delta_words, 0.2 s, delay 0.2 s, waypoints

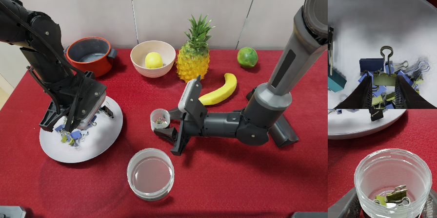R -9 433 268, -84 44 31, 35 1 94, 51. L -204 380 253, 2 100 -5, -29 -4 -96, 19. Camera 458, -1 81 59, 100 1 0

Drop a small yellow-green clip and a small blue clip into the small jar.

R right 0 tipaway 0 close 5 L right 21 up 15 away 1 ccw 1 close 6
